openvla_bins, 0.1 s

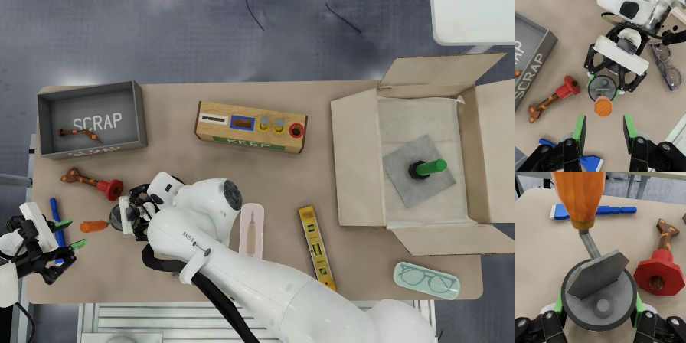R -341 119 869, -86 20 46, -17 -98 11, 67. L -374 127 677, 34 -17 93, 64 76 -10, 47. Camera 904, -1 -11 -99

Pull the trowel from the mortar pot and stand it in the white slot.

128 128 128 128 128 128 79 130 127 132 128 128 129 138
